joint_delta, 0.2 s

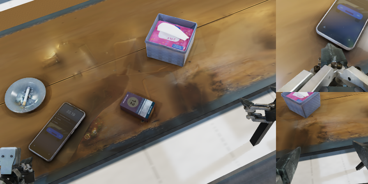R joints 28 6 -66 119 96 -29 17, 552 -259 160, 73 30 -61, 37 -93 0, 85. L joints 84 -10 -29 -132 -95 23 -45, 426 325 33, 68 1 -74, 1 -100 0, 0. Camera 131 -10 868, 52 5 -85, 3 -100 -5

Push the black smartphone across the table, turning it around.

R503489502503503496501501 L502518504501491481504500
